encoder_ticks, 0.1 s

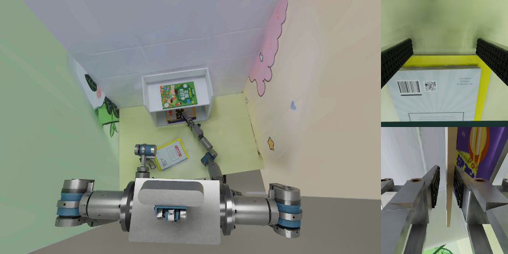R joints 106 -113 -72 -35 100 34 -49, 568 30 67, 79 57 -24, -27 -4 -96, 17. L joints 88 110 94 97 -161 100 -117, 249 239 18, 0 -1 -100, 90 45 -1, 81. Camera 55 -48 1349, 32 2 -95, 4 -100 -1
3252,766,1232,1653,3185,2429,1487,17,3049,3296,3113,3154,218,3184,715,81

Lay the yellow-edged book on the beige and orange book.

3252,784,1174,1653,3243,2410,1490,17,3051,3292,3114,3134,216,3163,708,80
